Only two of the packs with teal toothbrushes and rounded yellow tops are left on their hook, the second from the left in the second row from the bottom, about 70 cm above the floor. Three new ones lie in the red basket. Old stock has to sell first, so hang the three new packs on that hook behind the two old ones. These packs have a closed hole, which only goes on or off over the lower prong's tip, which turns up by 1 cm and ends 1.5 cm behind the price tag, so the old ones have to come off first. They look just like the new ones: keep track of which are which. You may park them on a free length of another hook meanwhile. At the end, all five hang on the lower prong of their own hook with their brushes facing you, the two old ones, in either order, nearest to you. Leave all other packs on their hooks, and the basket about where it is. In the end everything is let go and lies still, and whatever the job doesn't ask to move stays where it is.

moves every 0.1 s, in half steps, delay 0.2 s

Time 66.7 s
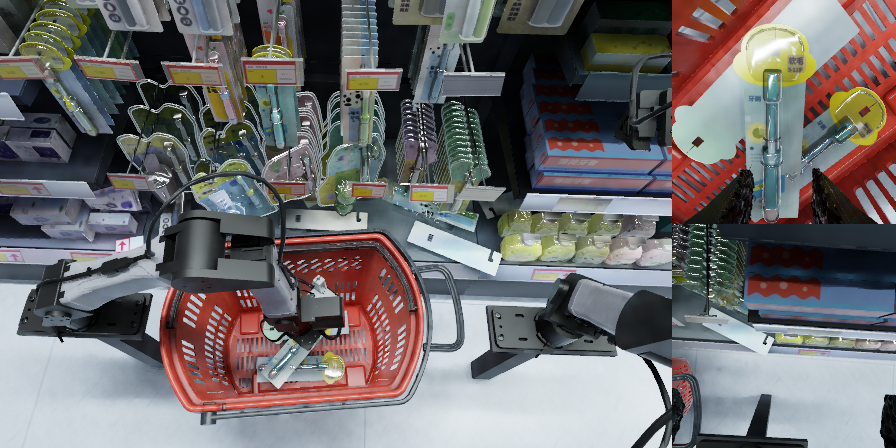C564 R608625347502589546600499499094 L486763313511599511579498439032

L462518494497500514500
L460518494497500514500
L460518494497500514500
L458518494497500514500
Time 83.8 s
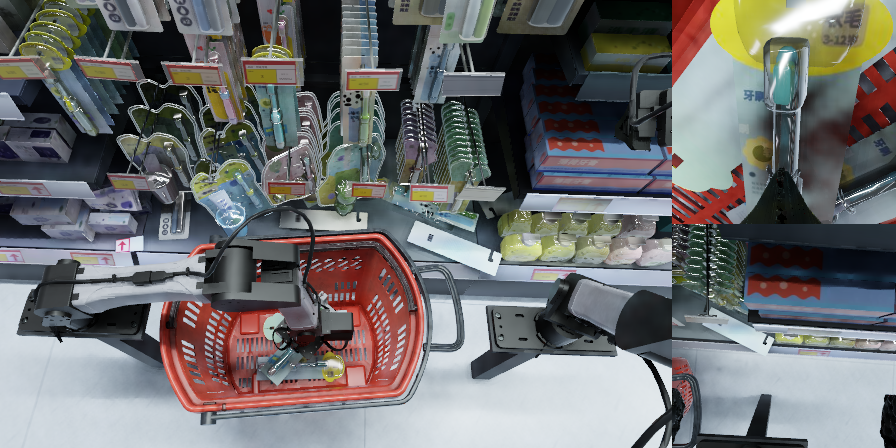C564 R608625347502589546600499499094 L480784312489599507577513438000

L562364507513500483500
L585382508515500479500
L585370512519498479500
L558366507523496485500
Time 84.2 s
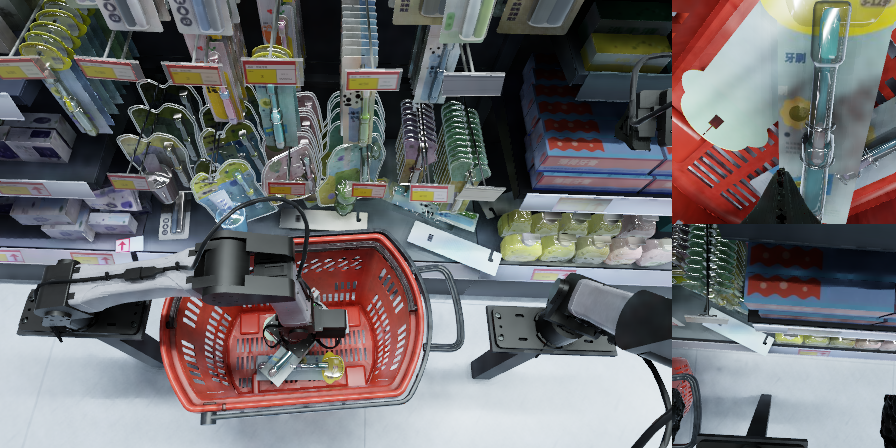C564 R608625347502589546600499499094 L480772313490599509577513438000

L540348504525496489500
L540328504527494485500
L540322506529492480500
L524322509529492480500
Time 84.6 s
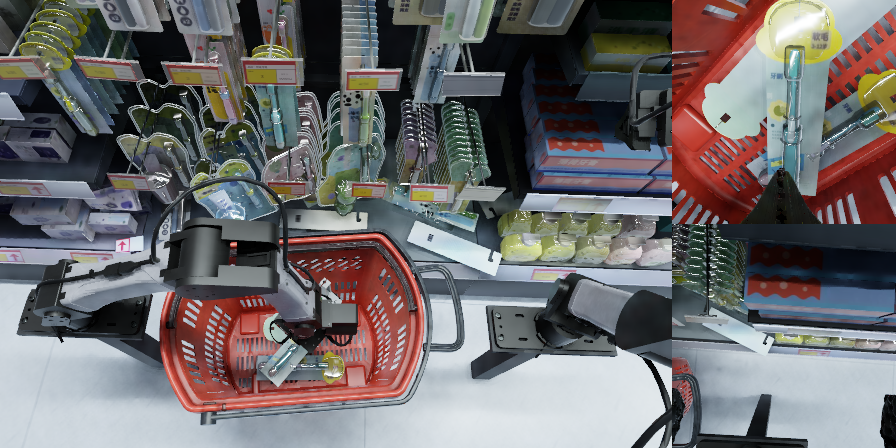C564 R608625347502589546600499499094 L485755313494599516578514439000

L509328510529490482500
L493332514529490480500
L485334519531492478500
L480336529531492474500
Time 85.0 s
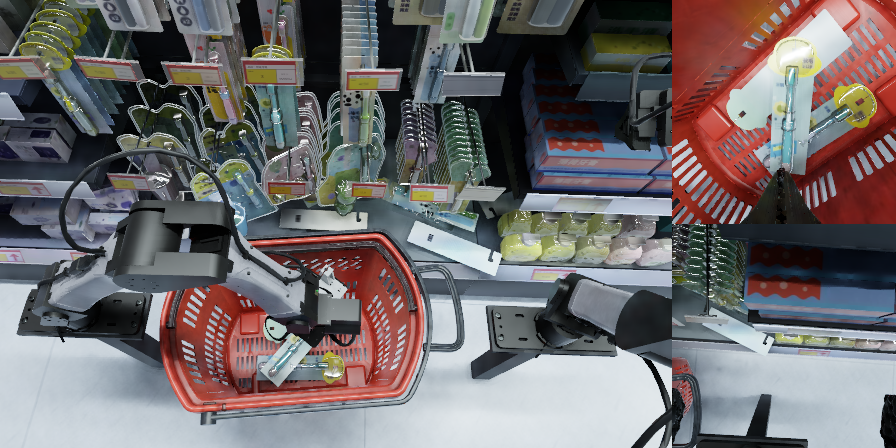C564 R608625347502589546600499499094 L487732313502597526581514442000

L482338537532494470500
L485342549532496466500
L487344557532496462500
L488348569534500460500
